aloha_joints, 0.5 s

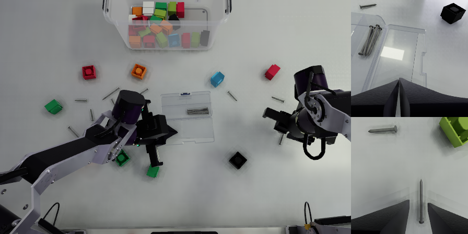R joints 5 94 46 -40 0 30, 250 -269 25, 2 0 -100, -43 -90 -1, 20. L joints -32 106 40 9 30 39, 262 22 14, 14 -68 -72, -98 -18 -2, 0. Camera 119 6 751, 24 1 -97, -3 -100 -2
[-0.553, 1.849, 0.699, 0.163, 0.516, 0.673, 0.00, 0.086, 1.643, 0.799, -0.697, -0.008, 0.531, 0.23]

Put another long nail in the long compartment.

[-0.553, 1.854, 0.693, 0.150, 0.504, 0.670, 0.00, 0.083, 1.679, 0.776, -0.652, -0.007, 0.529, 0.00]
